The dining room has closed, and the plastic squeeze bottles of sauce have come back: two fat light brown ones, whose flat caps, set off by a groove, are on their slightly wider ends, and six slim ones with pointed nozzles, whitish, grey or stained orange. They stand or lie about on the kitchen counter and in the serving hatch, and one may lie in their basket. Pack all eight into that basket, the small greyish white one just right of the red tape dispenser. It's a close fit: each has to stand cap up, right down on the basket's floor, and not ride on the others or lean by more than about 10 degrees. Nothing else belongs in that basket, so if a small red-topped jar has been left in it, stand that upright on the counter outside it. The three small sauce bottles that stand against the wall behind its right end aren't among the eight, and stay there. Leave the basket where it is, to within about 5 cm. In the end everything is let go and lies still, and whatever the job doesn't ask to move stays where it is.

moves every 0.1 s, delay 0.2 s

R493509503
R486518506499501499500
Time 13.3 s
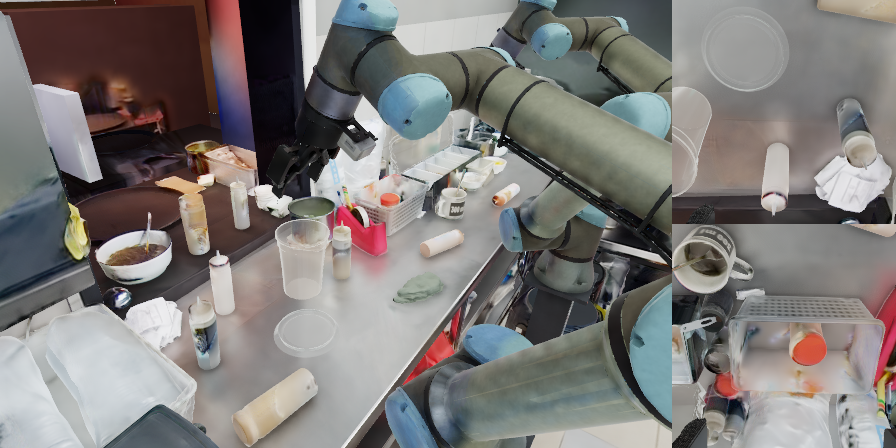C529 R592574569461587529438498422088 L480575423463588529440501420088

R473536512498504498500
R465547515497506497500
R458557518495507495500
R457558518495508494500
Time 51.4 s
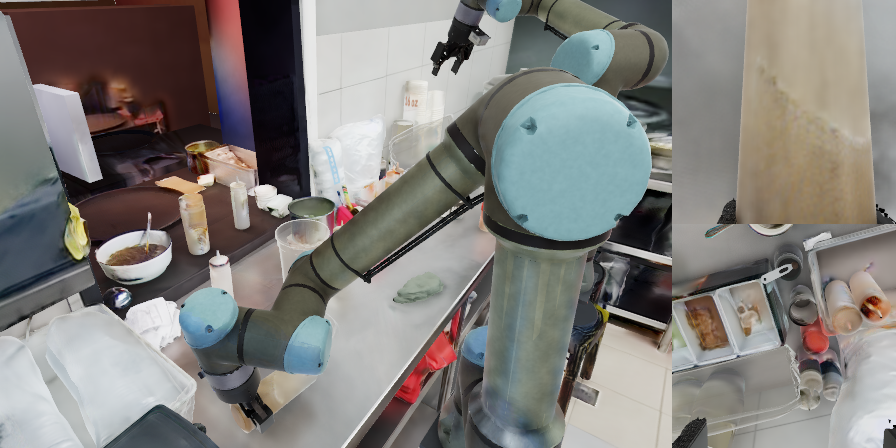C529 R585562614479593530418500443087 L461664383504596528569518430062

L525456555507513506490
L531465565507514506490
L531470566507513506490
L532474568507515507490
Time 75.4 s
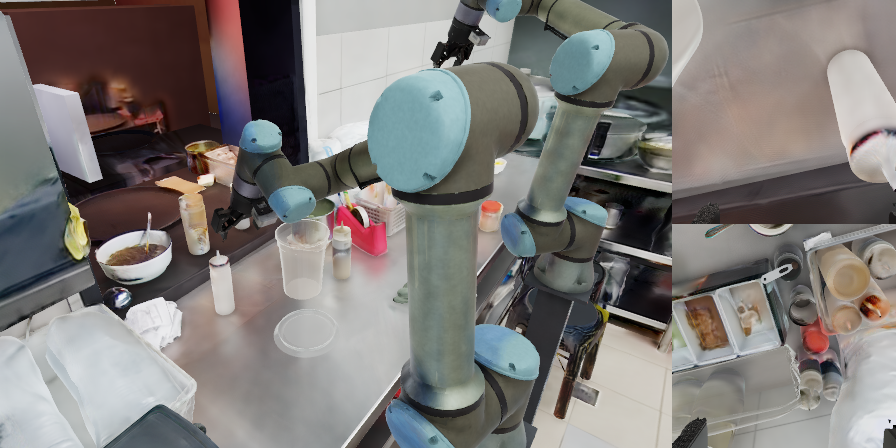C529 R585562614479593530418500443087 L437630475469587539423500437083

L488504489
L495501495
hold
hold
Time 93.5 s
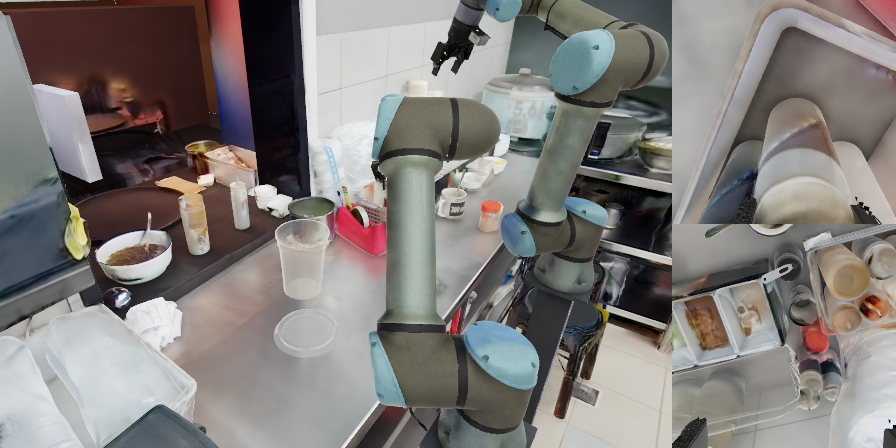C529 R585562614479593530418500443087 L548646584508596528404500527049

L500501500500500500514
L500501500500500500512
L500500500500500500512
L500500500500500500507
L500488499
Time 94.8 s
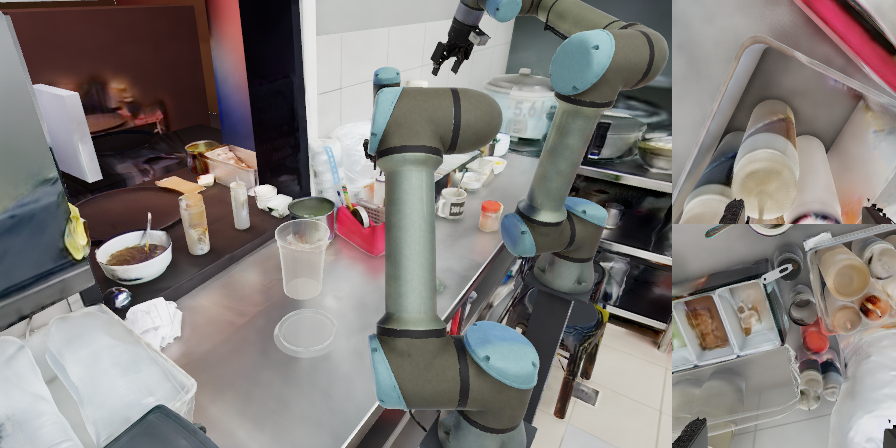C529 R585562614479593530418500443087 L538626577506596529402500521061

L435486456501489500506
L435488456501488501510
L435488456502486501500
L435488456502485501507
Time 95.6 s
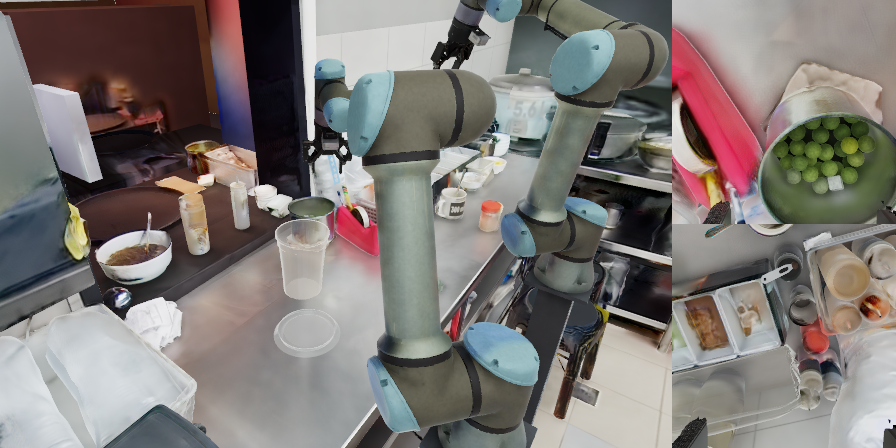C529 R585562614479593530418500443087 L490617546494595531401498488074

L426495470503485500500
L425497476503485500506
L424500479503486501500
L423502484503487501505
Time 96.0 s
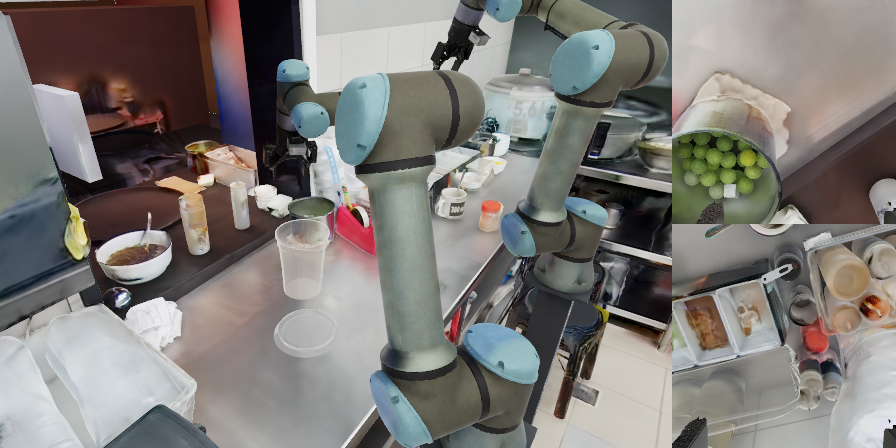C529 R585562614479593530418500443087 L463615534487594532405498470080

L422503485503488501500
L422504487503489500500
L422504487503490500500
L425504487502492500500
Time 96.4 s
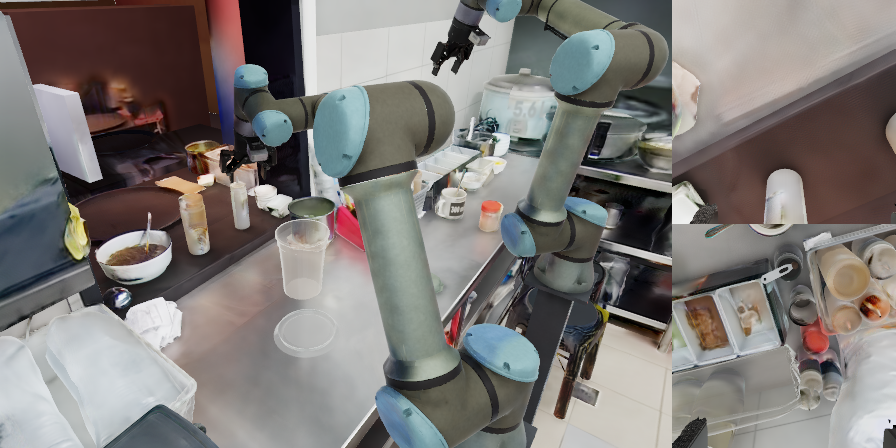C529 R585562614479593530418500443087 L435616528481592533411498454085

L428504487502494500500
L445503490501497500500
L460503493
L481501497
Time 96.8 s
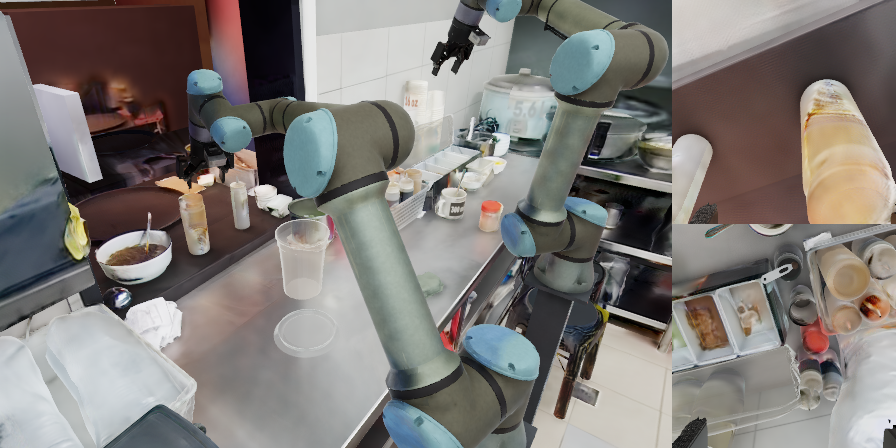C529 R585562614479593530418500443087 L408617524478591534416500446085

L492501499
hold
hold
L498509503
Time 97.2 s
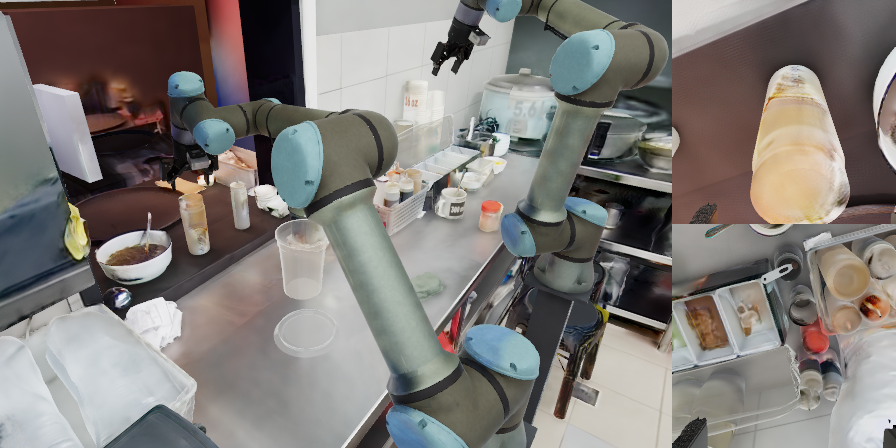C529 R585562614479593530418500443087 L401617523478591534416500445085

L495519506
L495530507
L496534506
L498529504
L498523503
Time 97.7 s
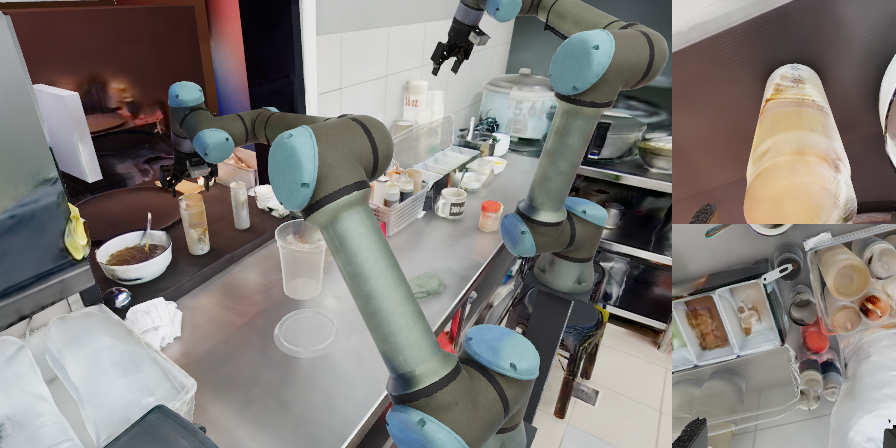C529 R585562614479593530418500443087 L399625525478591534416500445085

L499511502
L500505501
hold
hold
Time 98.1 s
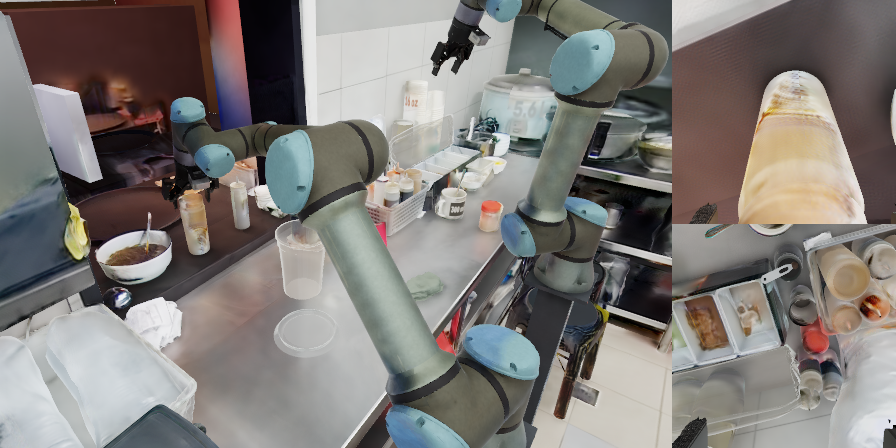C529 R585562614479593530418500443087 L398632526478591534416500445085

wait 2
L500500500500500500460
L500500500500500500460
L500500500500500500460
L500500500500500500460
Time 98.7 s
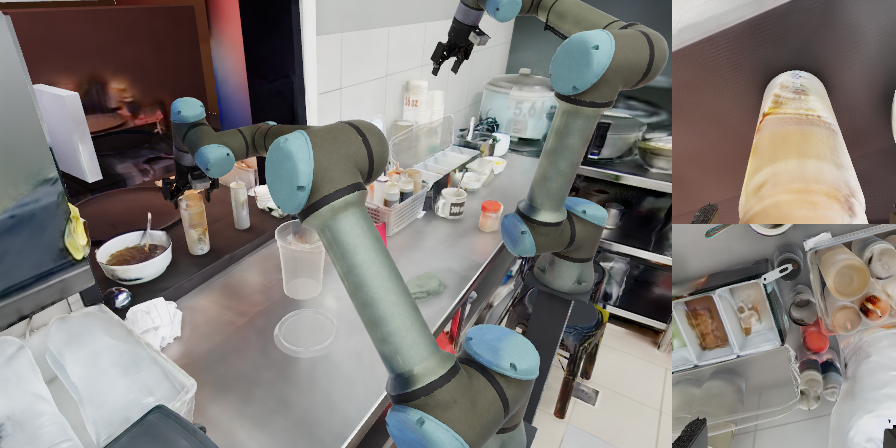C529 R585562614479593530418500443087 L398632526478591534416500445076

L500500500500500500460
L500499500500500500460
L500488500500500500460
L500476500
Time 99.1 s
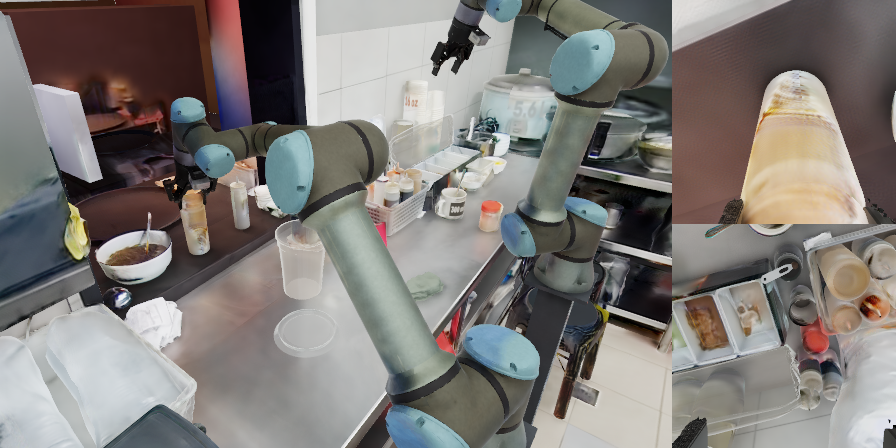C529 R585562614479593530418500443087 L398632526478591534416500445061

L510462500500501500490
L520456500500503500490
L542456499500506500490
L557461499499508500490
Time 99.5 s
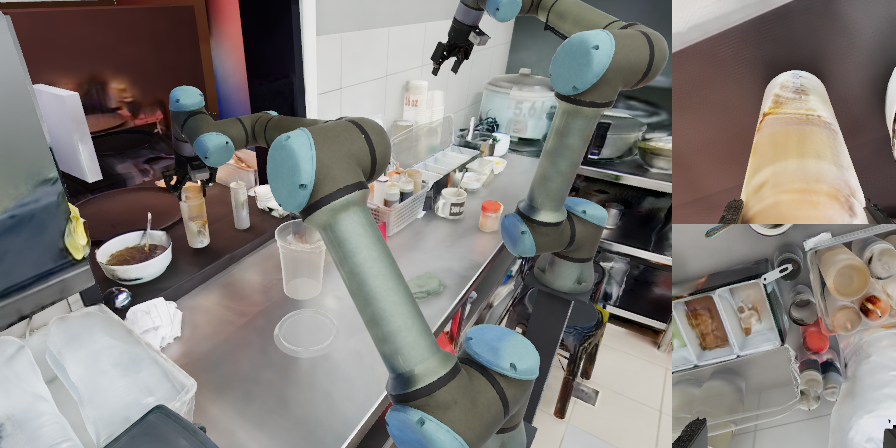C529 R585562614479593530418500443087 L402621526479592534416500446061

L570466499499508500490
L571470499499508500490
L572473498500510500490
L571473499500512500490
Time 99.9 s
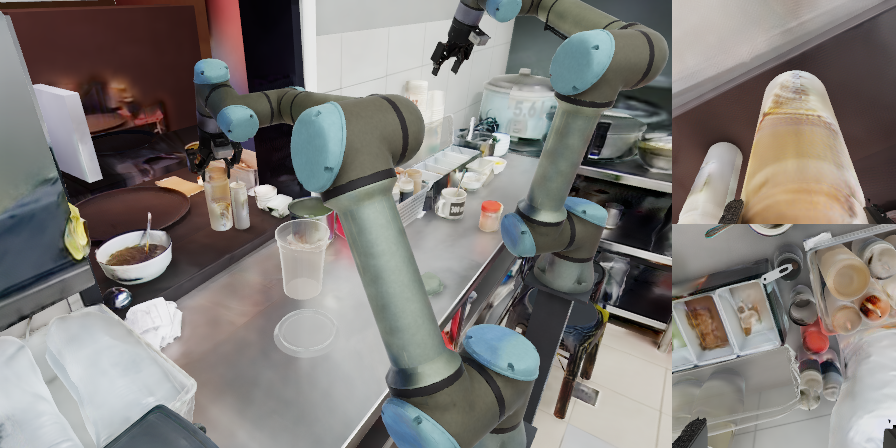C529 R585562614479593530418500443087 L425609525482592534411500455061

L572474499500513500490
L572475499499513500490
L573476500499515500490
L573476503499516499490
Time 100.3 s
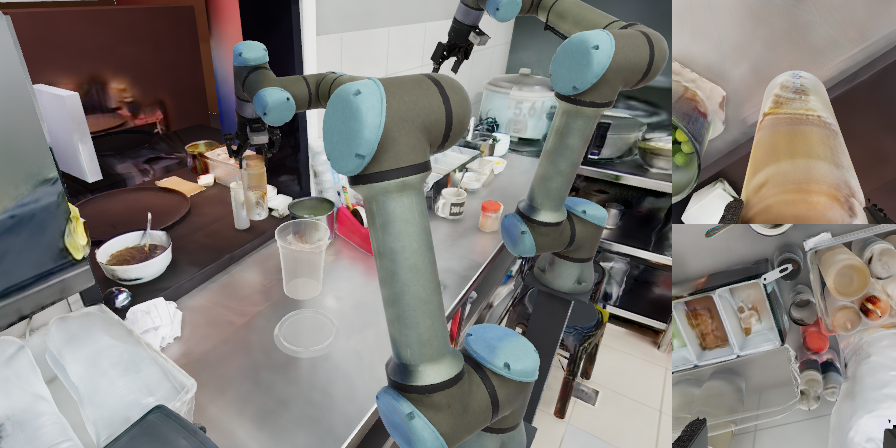C529 R585562614479593530418500443087 L448601524487592536405500467061

L572479511500516499490
L571481518501516500490
L568486530501517500490
L565489537501517500490
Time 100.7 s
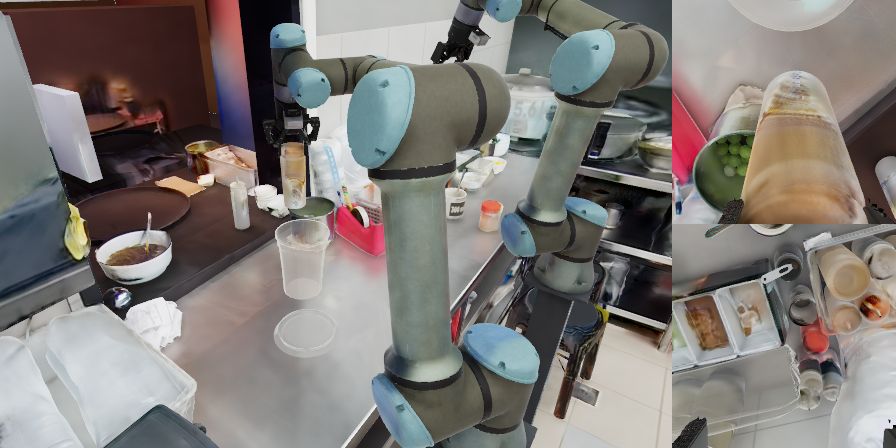C529 R585562614479593530418500443087 L477593527496593537401500489061

L558494547501516500490
L554498552501514500490
L549501558501513500490
L546503561501512500490
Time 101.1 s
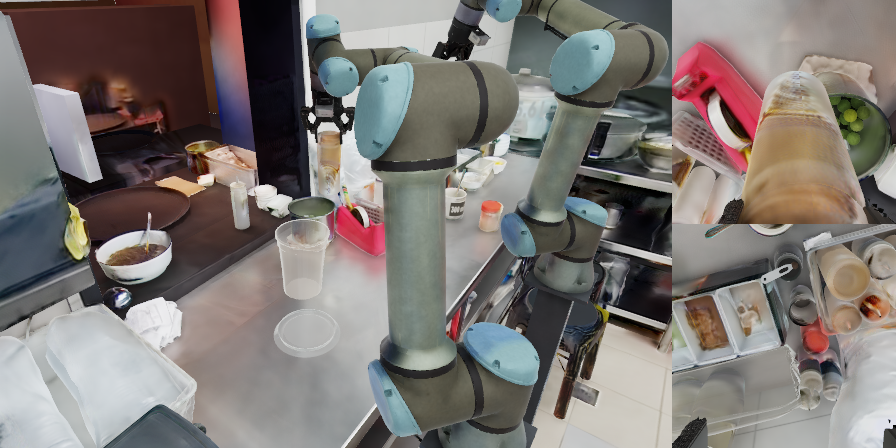C529 R585562614479593530418500443087 L498590540503592538400500508061

L544504562501510500490
L544504562501509500490
L543504559501507500490
L540505556501506500490
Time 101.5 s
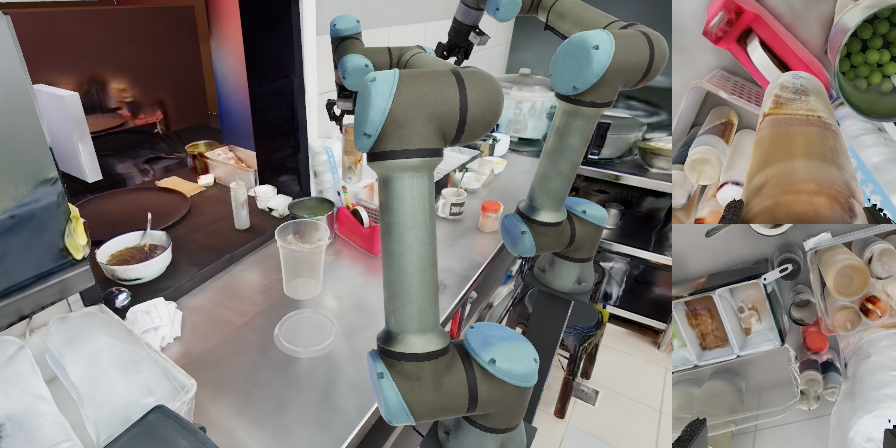C529 R585562614479593530418500443087 L517591565509592539403500523061

L531504543
L522503532
L510501515
L504501506
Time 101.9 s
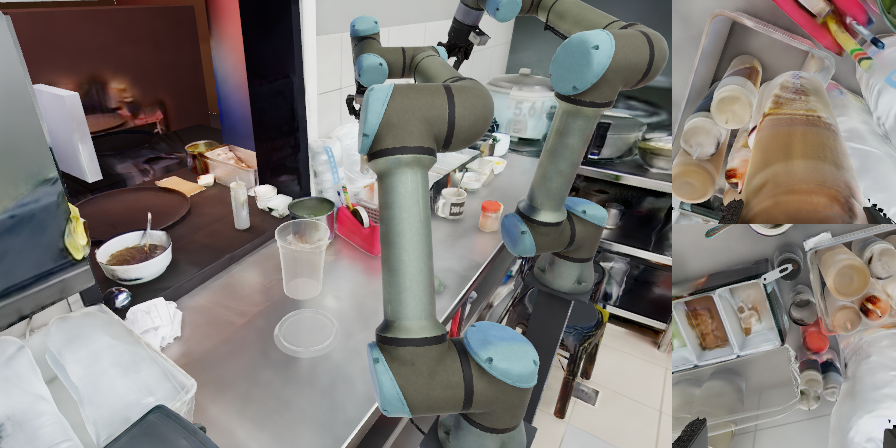C529 R585562614479593530418500443087 L528592581511591539404500528061

hold
hold
L500498500
L500498500
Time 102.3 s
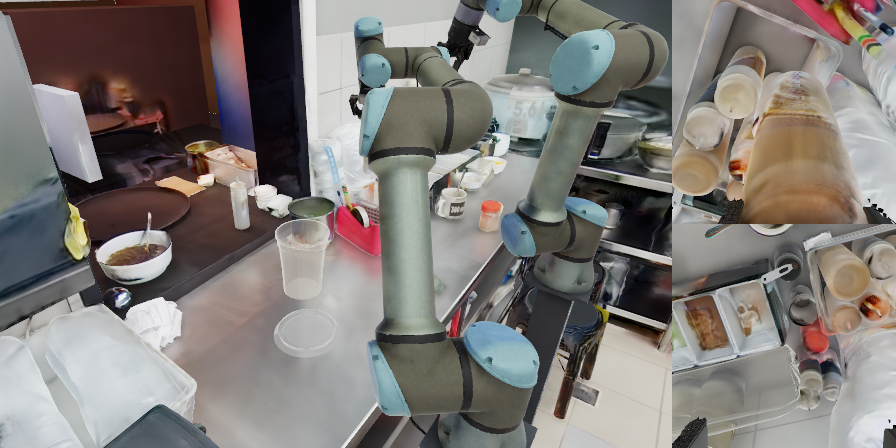C529 R585562614479593530418500443087 L530593583511591539404500528061

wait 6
L500510499
L500521498
L500532498
L500535498
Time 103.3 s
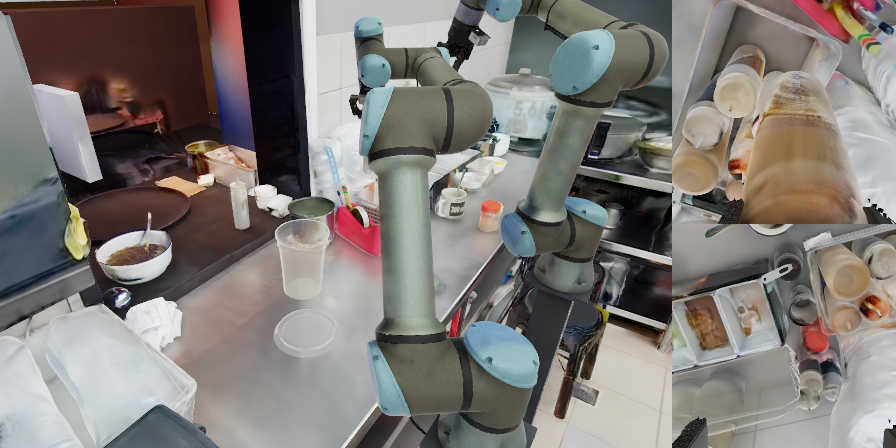C529 R585562614479593530418500443087 L530594583511591539404500528061

L500538499
L500538499
L500538500
L501540500
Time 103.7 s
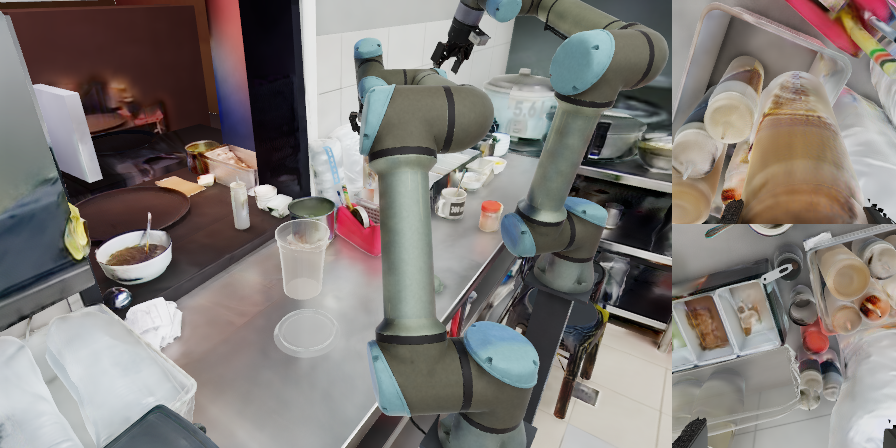C529 R585562614479593530418500443087 L530607583511591539404500528061

L501541501
L501541501
L501541501
L501541500
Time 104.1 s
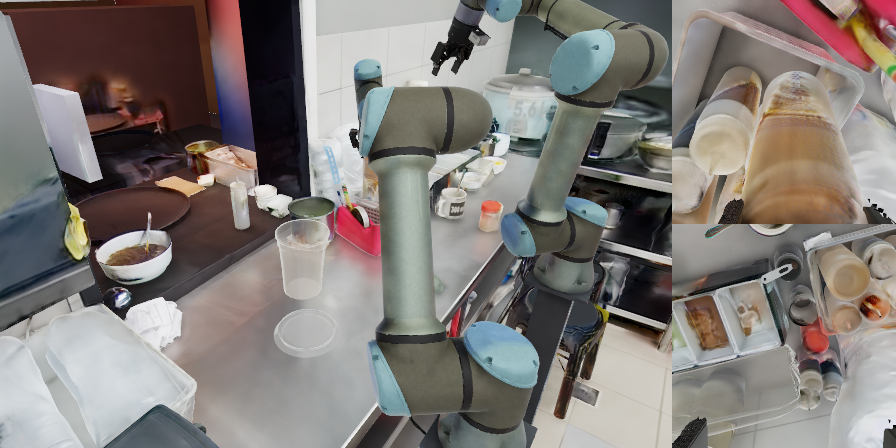C529 R585562614479593530418500443087 L531622583511591540404500528061

L501541501
L501540500
L501533500
L501525500
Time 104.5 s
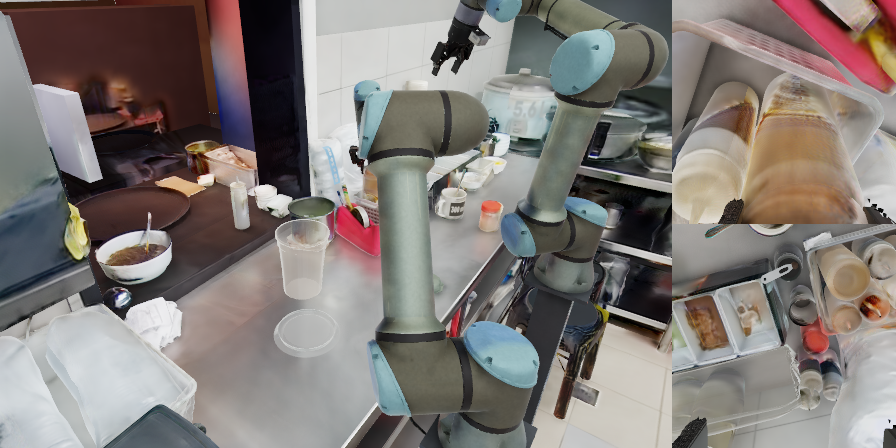C529 R585562614479593530418500443087 L531635583511591540404500528061

L500514500
L500508500
L500504499
L500503500
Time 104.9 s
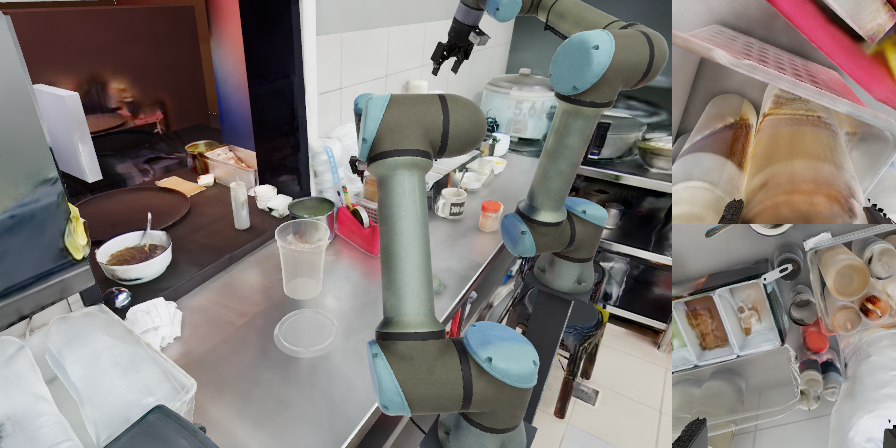C529 R585562614479593530418500443087 L531641583511591540404500528061

L500503500
L500503500
L500503499
L500502499
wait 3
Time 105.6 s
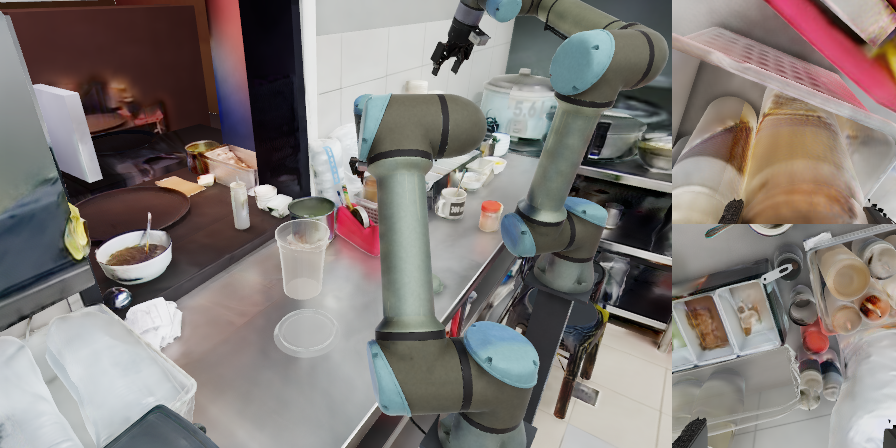C529 R585562614479593530418500443087 L531642583511591539404500528061

L500501500500500500514
L500501500500500500512
L500500500500500500512
L500499500500500500508
L500489500
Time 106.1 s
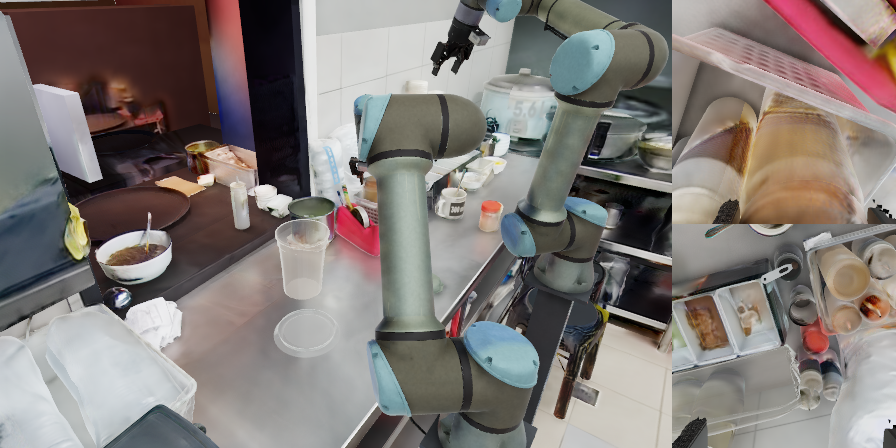C529 R585562614479593530418500443087 L531642583511591539404500528070

L500478500
L500460500
L500450500
L499437500500498500500
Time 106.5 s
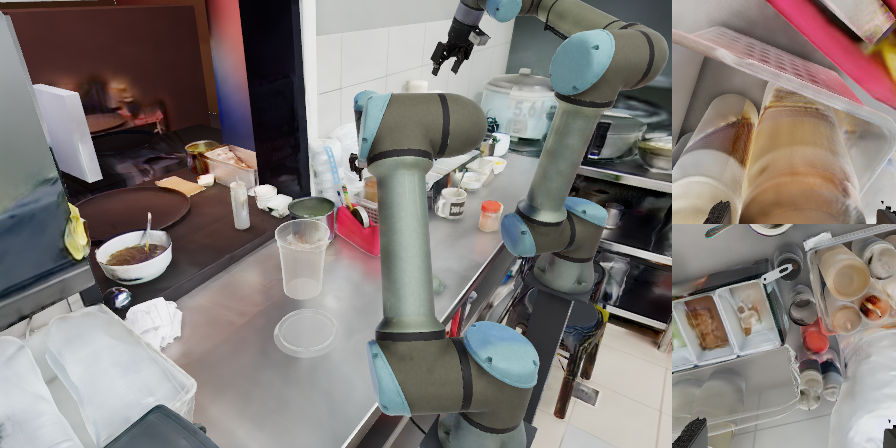C529 R585562614479593530418500443087 L531636583511592539404500528074

L497429500500496500500
L488425498500493500500
L480427495500492500500
L462436491499489500500
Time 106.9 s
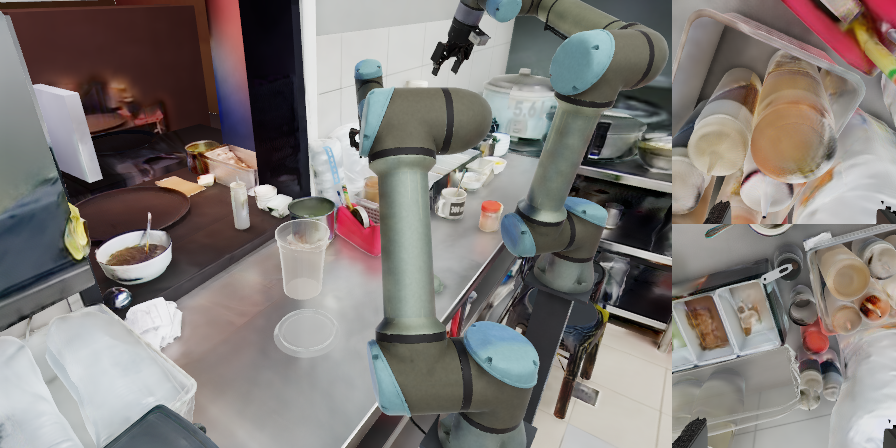C529 R585562614479593530418500443087 L530615583510592539403500525074

L451444488499487500500
L438462486500485500506
L433478485500485500506
L428496484500485500508
